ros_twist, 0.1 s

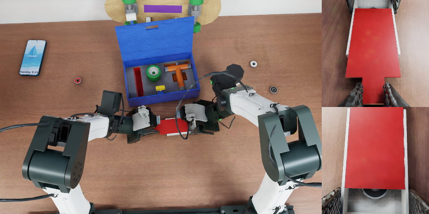R 301 -84 15, -5 58 -82, 100 8 0, 57. L 291 45 15, 4 -82 -57, -100 -7 2, 20. Camera 23 20 891, 37 0 -93, -3 -100 -1

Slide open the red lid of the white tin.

right_twist: {linear: {x: 0.000, y: 0.000, z: 0.000}, angular: {x: 0.00, y: 0.00, z: 0.00}}
right_gripper: {position: 0.016}
left_twist: {linear: {x: -0.007, y: 0.084, z: 0.000}, angular: {x: 0.00, y: 0.00, z: 0.00}}
left_gripper: {position: 0.000}
